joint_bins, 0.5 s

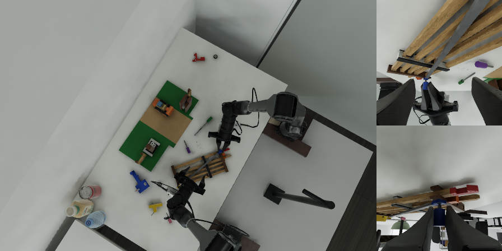R joints 19 108 -50 61 56 43, 224 -53 43, -25 68 -69, -94 -34 0, 13. L joints -8 101 -48 -61 55 -54, 269 102 70, -2 -70 -71, 100 -4 0, 69. Camera 291 131 1440, 8 -14 -99, -86 -50 0

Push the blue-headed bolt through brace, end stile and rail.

128 133 129 132 125 122 22 128 128 128 128 128 128 202
